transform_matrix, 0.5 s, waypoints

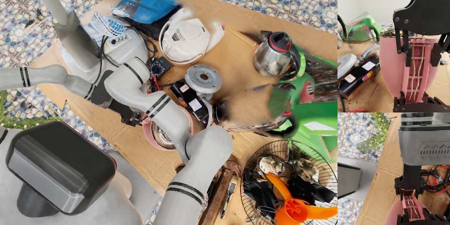R 262 25 206, -1 3 -100, 97 23 -1, 37. L 259 45 112, 18 -78 -60, -97 -22 -1, 42. Camera 158 -155 960, 20 14 -97, 57 -83 0
right matrix: -0.225 0.974 -0.013 0.262 0.974 0.226 0.034 0.025 0.036 -0.005 -0.999 0.206; gripper: 0.037
left matrix: 0.129 -0.975 0.183 0.259 -0.582 -0.224 -0.782 0.045 0.803 -0.006 -0.596 0.112; gripper: 0.042

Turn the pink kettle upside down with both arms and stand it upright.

right matrix: -0.241 0.971 0.000 0.262 0.971 0.241 0.000 0.035 0.000 0.000 -1.000 0.186; gripper: 0.000
left matrix: 0.137 -0.972 0.192 0.261 -0.548 -0.236 -0.802 0.039 0.825 0.004 -0.565 0.092; gripper: 0.000
